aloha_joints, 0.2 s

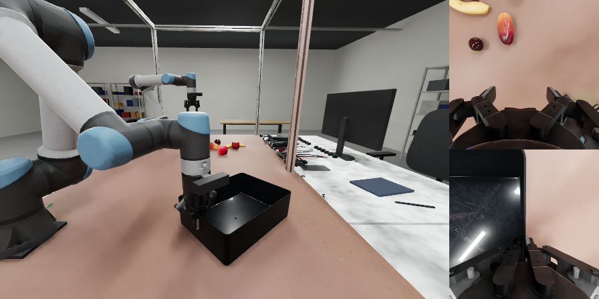R joints -196 -75 117 -132 -90 32, 517 -539 71, 0 0 -100, -74 -67 0, 4. L joints -203 -116 115 -89 -89 18, 334 537 310, 0 2 -100, -66 -75 -1, 85. Camera 585 -968 400, 1 96 -26, 100 -1 1
[-3.544, -2.020, 2.014, -1.553, -1.553, 0.314, 1.00, -3.420, -1.314, 2.043, -2.295, -1.573, 0.554, 0.05]

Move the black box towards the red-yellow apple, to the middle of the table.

[-3.544, -2.020, 2.014, -1.553, -1.553, 0.314, 1.00, -3.416, -1.343, 2.024, -2.251, -1.572, 0.558, 0.00]
